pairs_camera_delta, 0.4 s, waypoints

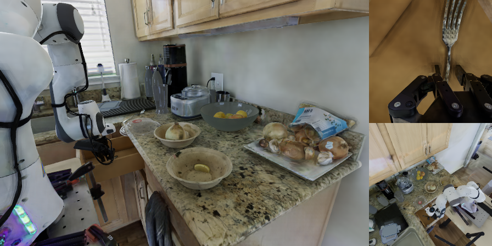R -415 207 1031, 8 87 48, -96 -7 28, 35. Camera 402, -4 -93 -36

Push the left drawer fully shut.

position x=-56 y=-99 z=-63 rotation rx=+0.0 ry=-0.9 rz=-19.3 grip=+1
